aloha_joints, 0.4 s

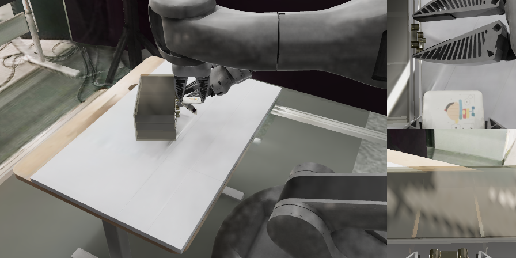R joints -63 -20 -4 -116 8 -41 21, 571 -135 86, 74 41 -53, 48 -88 0, 46. L joints -34 22 88 -89 -102 75 17, 487 -50 170, 11 -22 -97, -89 -46 1, 53. Camera 56 753 811, 36 -68 -64, -88 -48 1
[-0.601, 0.376, 1.539, -1.553, -1.774, 1.307, 0.301, 0.44, -1.092, -0.356, -0.063, -2.029, 0.142, -0.721, 0.375, 0.38]

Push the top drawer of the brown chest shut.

[-0.675, 0.336, 1.619, -1.497, -1.811, 1.261, 0.265, 0.40, -1.092, -0.356, -0.063, -2.029, 0.142, -0.721, 0.375, 0.40]
